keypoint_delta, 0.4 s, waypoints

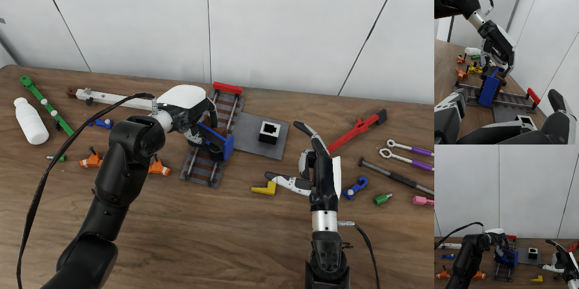R 132 624 318, -86 -2 51, 48 -36 80, 101, tips -16 89 179, -14 218 169, -12 129 110, -34 125 105, -51 127 109. L -26 675 388, 43 86 -27, 56 -2 83, 30, tips 53 130 170, 49 182 163, 41 132 105, 62 128 97, 78 128 96. Camera 759, -1 88 47, 100 1 0

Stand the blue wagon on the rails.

R500500500 L498455487486501477520500527
